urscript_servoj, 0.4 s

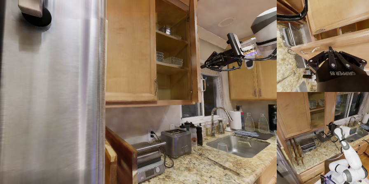R joints -19 -59 -7 -142 54 144 45, 400 -126 704, 97 14 -20, 24 -26 94, 0. Camera 120 578 514, 79 -61 7, -62 -79 -1
servoj([-0.3330, -1.0372, -0.1159, -2.4800, 0.9384, 2.5120, 0.7856])
rq_move(255)

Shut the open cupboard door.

servoj([-0.3719, -0.9287, 0.0771, -2.4550, 1.0202, 2.7100, 0.9596])
